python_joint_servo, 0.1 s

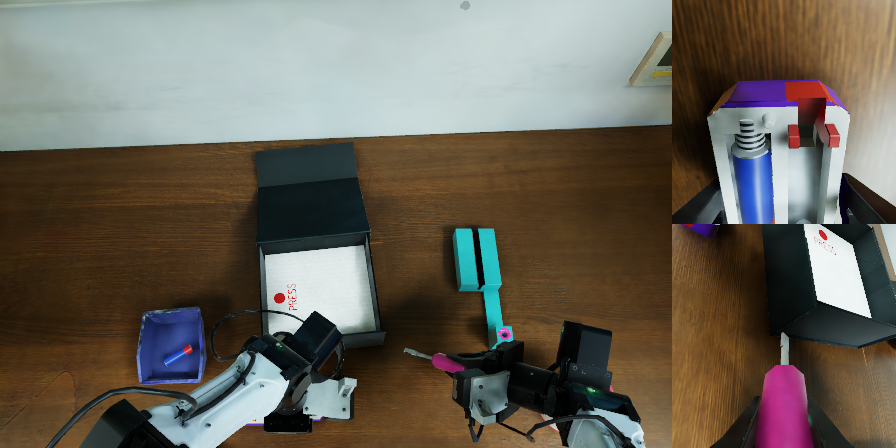R joints -16 74 30 -24 -55 -108, 258 -180 112, 43 73 -53, 81 -5 59, 21. L joints -39 103 56 -44 -1 53, 225 70 18, -2 1 -100, -100 4 2, 50. Camera 60 -7 941, 47 0 -88, -3 -100 -1
right.servo_j([-0.287, 1.296, 0.517, -0.414, -0.957, -1.883])
right.gripper.move(0.021)
left.servo_j([-0.680, 1.790, 0.970, -0.760, -0.013, 0.930])
left.gripper.move(0.050)

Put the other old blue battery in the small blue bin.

right.gripper.move(0.007)
left.servo_j([-0.681, 1.791, 0.970, -0.759, -0.015, 0.930])
left.gripper.move(0.033)
